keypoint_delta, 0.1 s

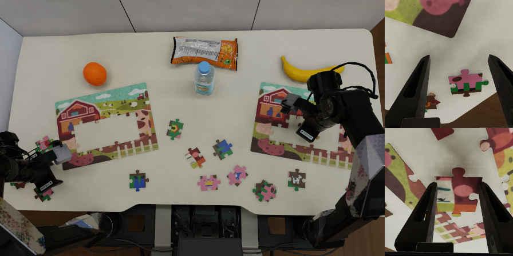R 293 807 154, 0 100 -1, 61 0 79, 44. L -457 807 22, 1 100 -1, 57 -1 -82, 62. Camera 849, -5 98 19, 100 5 0

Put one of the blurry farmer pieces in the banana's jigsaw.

R487500509509500503490500500 L467498499498501504502500496
